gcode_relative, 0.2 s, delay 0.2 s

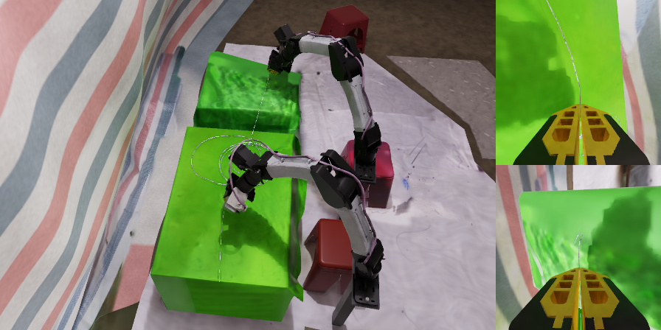R 415 -603 75, 49 -23 -84, -87 -4 -49, 0. L 470 70 52, 54 20 -82, 84 -16 52, 0. Camera 283 762 1192, 10 -60 -80, -99 -17 0

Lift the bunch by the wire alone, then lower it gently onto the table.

T1 G91 G1 X-0.2 Y-0.7 Z-6.4 A0.1 B0.7 C-0.3 S0.0
T2 G91 G1 X0.4 Y1.1 Z-4.6 A-1.6 B1.1 C-0.3 S0.0
